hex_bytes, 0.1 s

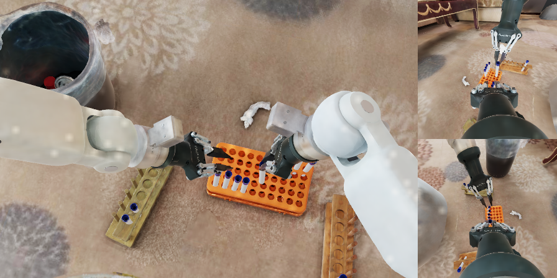R 108 977 346, -32 94 11, 31 0 95, 14. L 39 1008 364, 70 71 12, 16 1 -99, 24. Camera 1212, 0 92 38, 100 0 0

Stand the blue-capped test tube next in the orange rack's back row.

83682F81D7FE80080BFFF8137E6818800800800C02
